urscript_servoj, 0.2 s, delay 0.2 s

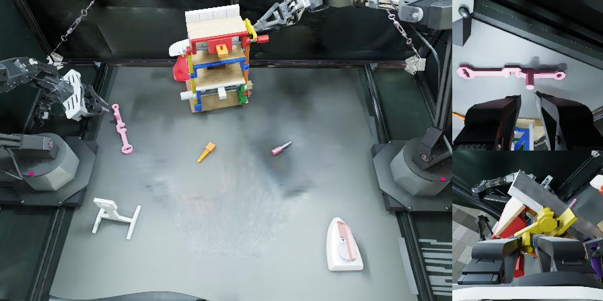R joints -62 25 0 85 83 -58, 298 -55 252, -42 90 -13, 55 15 -82, 12. L joints 89 -29 69 -39 44 -87, 175 361 75, 19 -47 -86, 93 38 0, 15. Camera -428 0 810, 54 2 -84, 2 -100 -1
servoj([-1.0762, 0.4302, -0.0064, 1.4838, 1.4527, -1.0207]) # right
rq_move(204) # right
servoj([1.5455, -0.5089, 1.2039, -0.6884, 0.7664, -1.5213]) # left
rq_move(191) # left

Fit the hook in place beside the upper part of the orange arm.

servoj([-1.0684, 0.3903, 0.0297, 1.4556, 1.3876, -1.1979]) # right
rq_move(255) # right
rq_move(189) # left
